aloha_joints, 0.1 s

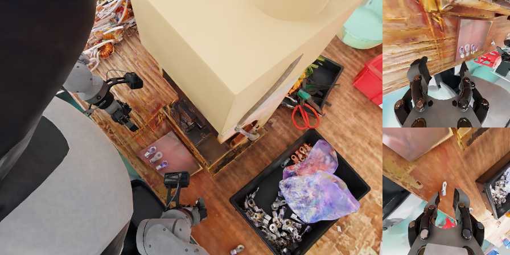R joints -45 -36 -18 -128 -76 47 65, 195 -157 51, 44 4 -90, 73 -61 32, 32. L joints 30 -18 20 -122 -17 19 -9, 212 177 77, 17 -47 -87, -7 -88 47, 70. Camera 145 -192 954, 22 24 -95, 75 -67 0
[0.517, -0.319, 0.352, -2.130, -0.299, 0.339, -0.154, 0.58, -0.781, -0.627, -0.318, -2.241, -1.328, 0.822, 1.132, 0.27]

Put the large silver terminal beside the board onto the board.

[0.517, -0.319, 0.352, -2.130, -0.299, 0.339, -0.154, 0.58, -0.800, -0.671, -0.329, -2.218, -1.398, 0.856, 1.194, 0.28]
